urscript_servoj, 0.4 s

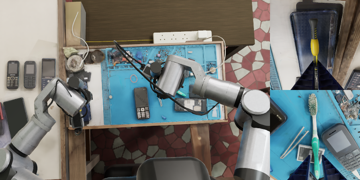R joints -72 -34 74 -84 -69 80 -80, 361 -91 24, 0 0 -100, 84 -55 0, 25. L joints -28 52 -31 -107 52 89 -138, 330 260 23, 0 0 -100, -10 100 0, 8. Camera 225 52 1417, 9 -1 -100, -4 -100 0
servoj([-1.2483, -0.5885, 1.2848, -1.4681, -1.2026, 1.4004, -1.3879]) # right
rq_move(194) # right
servoj([-0.4852, 0.9114, -0.5430, -1.8658, 0.9051, 1.5574, -2.4039]) # left
rq_move(236) # left

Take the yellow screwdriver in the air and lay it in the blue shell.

servoj([-1.2407, -0.5824, 1.2902, -1.4574, -1.1975, 1.3928, -1.3901]) # right
rq_move(192) # right
servoj([-0.4732, 0.8914, -0.5289, -1.8533, 0.8875, 1.5623, -2.3917]) # left
rq_move(255) # left
